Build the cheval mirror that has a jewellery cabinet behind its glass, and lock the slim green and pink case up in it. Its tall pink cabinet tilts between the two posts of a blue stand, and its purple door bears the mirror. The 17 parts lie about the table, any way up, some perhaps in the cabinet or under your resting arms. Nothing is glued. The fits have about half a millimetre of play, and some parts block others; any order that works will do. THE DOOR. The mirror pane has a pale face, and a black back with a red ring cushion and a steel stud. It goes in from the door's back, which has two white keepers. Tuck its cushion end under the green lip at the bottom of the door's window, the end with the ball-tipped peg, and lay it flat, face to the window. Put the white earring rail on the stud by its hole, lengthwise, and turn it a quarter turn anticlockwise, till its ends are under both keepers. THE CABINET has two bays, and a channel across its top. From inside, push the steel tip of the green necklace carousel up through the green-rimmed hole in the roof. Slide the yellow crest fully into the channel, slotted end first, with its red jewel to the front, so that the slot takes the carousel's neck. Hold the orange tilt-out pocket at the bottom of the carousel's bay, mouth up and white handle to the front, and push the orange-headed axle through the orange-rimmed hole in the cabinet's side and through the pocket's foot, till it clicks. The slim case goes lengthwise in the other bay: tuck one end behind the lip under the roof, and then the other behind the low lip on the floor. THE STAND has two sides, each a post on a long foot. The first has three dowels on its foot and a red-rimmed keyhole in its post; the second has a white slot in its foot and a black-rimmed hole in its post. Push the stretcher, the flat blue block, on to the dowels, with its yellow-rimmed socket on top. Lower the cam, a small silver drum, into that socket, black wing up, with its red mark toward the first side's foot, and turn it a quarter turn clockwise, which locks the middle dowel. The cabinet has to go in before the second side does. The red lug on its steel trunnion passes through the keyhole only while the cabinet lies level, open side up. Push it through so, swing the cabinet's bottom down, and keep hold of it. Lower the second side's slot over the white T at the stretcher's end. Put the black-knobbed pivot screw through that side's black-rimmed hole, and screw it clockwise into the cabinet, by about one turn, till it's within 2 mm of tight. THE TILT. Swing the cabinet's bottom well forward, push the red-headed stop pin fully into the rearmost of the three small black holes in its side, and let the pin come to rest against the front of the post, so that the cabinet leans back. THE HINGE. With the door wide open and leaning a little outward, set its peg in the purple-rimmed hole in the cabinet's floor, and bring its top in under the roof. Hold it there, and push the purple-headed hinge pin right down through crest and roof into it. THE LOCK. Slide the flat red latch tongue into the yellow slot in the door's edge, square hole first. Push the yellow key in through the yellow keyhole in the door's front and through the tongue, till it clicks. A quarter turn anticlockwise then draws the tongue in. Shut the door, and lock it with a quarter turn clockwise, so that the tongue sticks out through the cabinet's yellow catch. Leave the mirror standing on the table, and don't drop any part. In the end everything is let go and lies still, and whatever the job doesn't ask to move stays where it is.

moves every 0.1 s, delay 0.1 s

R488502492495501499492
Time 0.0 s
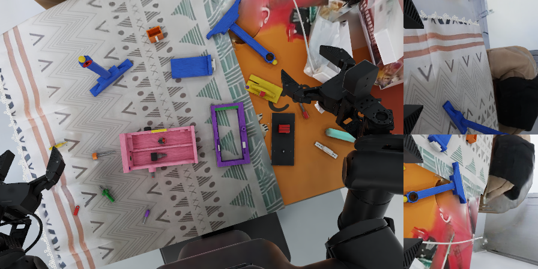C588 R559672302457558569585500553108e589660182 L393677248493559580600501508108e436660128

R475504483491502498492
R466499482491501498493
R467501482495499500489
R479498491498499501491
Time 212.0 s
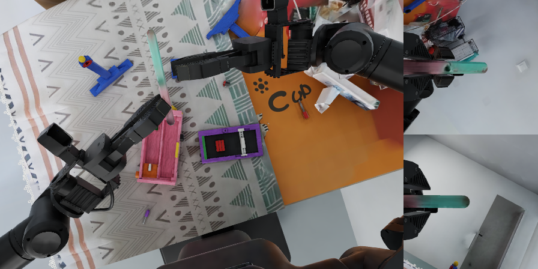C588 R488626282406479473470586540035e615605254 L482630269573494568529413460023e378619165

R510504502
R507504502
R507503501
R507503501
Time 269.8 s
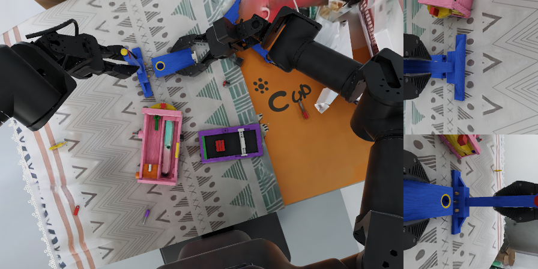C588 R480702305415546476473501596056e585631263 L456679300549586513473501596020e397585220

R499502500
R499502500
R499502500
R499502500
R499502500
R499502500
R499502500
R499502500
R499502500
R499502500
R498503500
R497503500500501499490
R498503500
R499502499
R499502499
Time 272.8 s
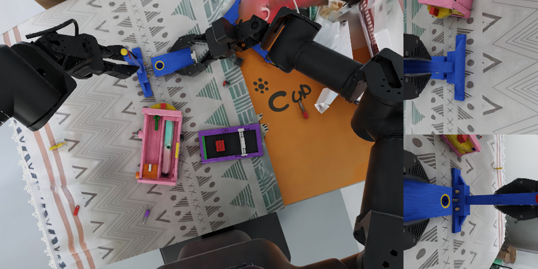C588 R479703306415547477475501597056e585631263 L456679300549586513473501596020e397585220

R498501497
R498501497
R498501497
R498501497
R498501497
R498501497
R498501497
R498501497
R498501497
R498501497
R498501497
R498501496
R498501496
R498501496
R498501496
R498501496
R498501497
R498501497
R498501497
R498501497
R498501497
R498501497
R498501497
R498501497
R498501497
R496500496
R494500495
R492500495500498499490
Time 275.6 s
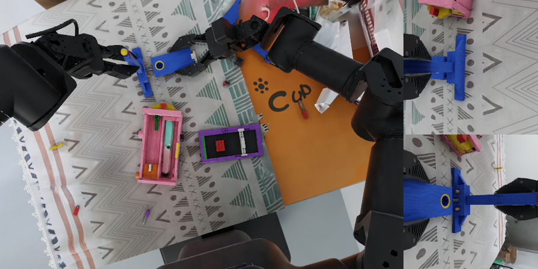C588 R479703306415547478475501597056e585631263 L456679300549586513473501596020e397585220

R491500494
R493500494
R493500494
R493500494
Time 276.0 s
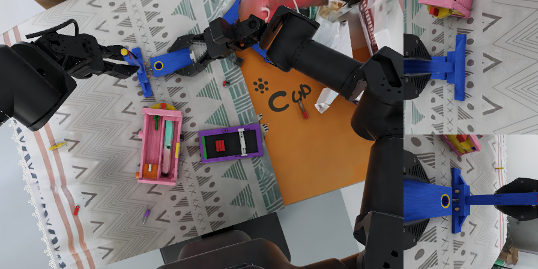C588 R478703306416549477474501597056e584631263 L456679300549586513473501596020e397585220

R493500494
R493500494
R493500494
R493500494
R493500494
R493500494
R493500494
R493500494
R493500494
R493500494
R495499494499499503490
R496499494498499504490
R498499494498499505490
R499499494498499505490
R497500495499499503490
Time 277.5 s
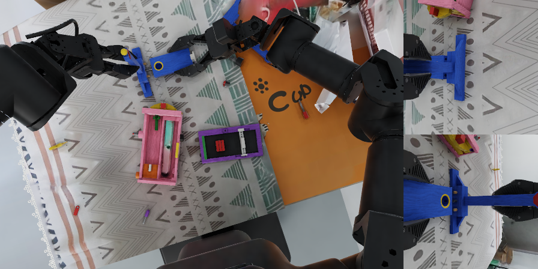C588 R479702305413543476474501597056e584632262 L456679300549586513473501596020e397585220

R495500495
R494501495
R493501495
R493501495
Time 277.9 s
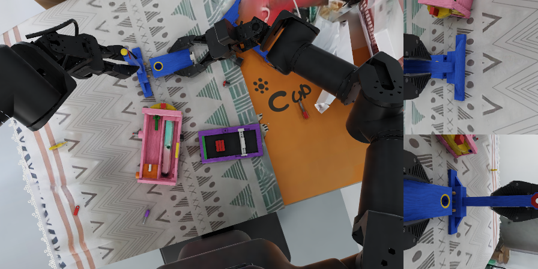C588 R478702305413542476474501597056e583633262 L456679300549586513473501596020e397585220

R494501495
R495500495
R496500495
R496500495
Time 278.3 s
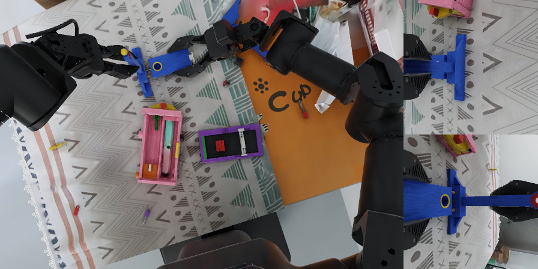C588 R477702305413542476474501597056e583633262 L456679300549586513473501596020e397585220

R497501495
R497501495
R497500495
R497500495
R497501496
R497501496
R497500495
R497500495
R497501496
R497501496
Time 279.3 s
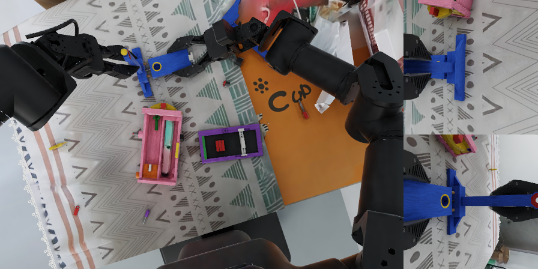C588 R477702305413542476474501597056e583633262 L456679300549586513473501596020e397585220

R497500496
R494501495
R491501495
R489502495
R490502495
R491502495
R490501494
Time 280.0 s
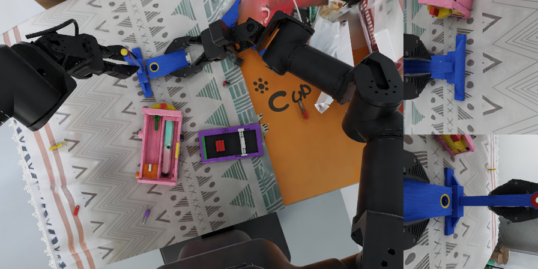C588 R475702304413542476474501596056e582634262 L456679300549586513473501596020e397585220

R488501494
R489502494
R490501494
R490501494 L502500500
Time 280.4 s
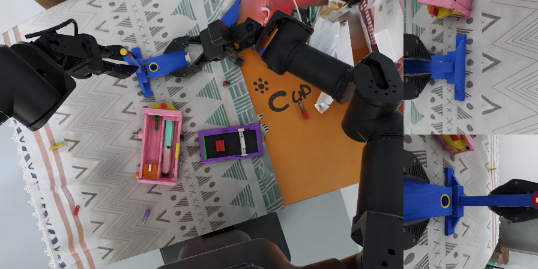C588 R475702304413543476474501597056e581633262 L455679300549586513473501596020e397585220

R500500500500500500490 L502500500
R500500500 L502500500
L502500500
L502500500
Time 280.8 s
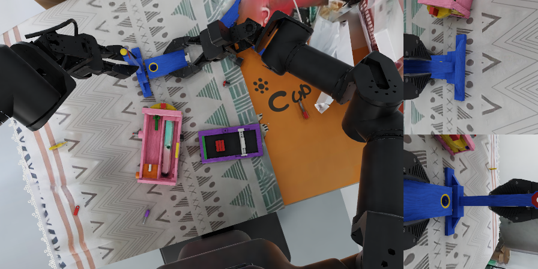C588 R475702304413543476474501597056e581633262 L455679300549586513473501596020e397585220

L502500500
R497500499 L502500500
R494500499 L502500500
R494500499 L502500500
R492500498500500501490 L502500500
R492500498 L502500500
R492500498 L502500500
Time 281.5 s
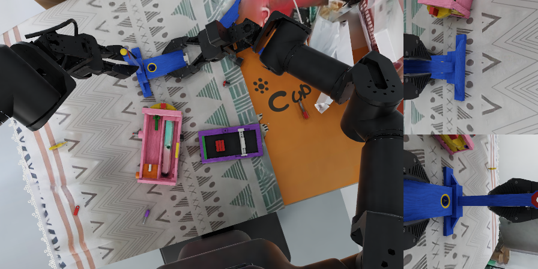C588 R473702304413542476474501597056e581634263 L455679300549586513473501596020e397585220

R494500498 L502500500
R496500499 L502500500
R496500499 L502500500
R495500499 L502500500
R495500499 L502500500
R496500498 L502500500
R496500498 L502500500
R496500499 L502500500
R496500499 L502500500
R496500499 L502500500
R495500499 L502500500
R495500498 L502500500
R496500498 L502500500
R496500499500500501517 L502500500
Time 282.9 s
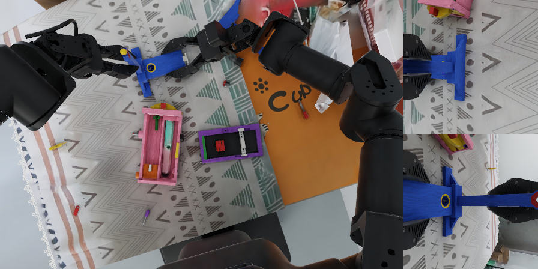C588 R473702304413542476474501597056e580634263 L455679300549586513473501596020e397585220

R496500499500500501517 L502500500
R496500499500500501515 L502500500
R497498501500500501506 L502500500
R498498501 L502500500
